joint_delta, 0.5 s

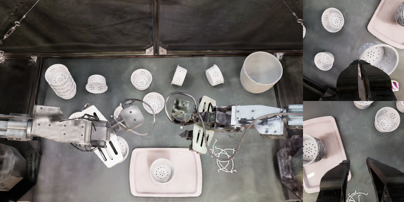R joints -11 -5 35 -6 30 9, 96 -74 129, 15 48 -87, 96 -27 2, 26. L joints 1 -5 21 14 69 -35, 54 134 174, 21 -10 -97, -85 -50 -14, 1. Camera -172 11 955, 40 1 -92, 0 -100 -1

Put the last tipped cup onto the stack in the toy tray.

R411576412521540515502 L482548432489528494499
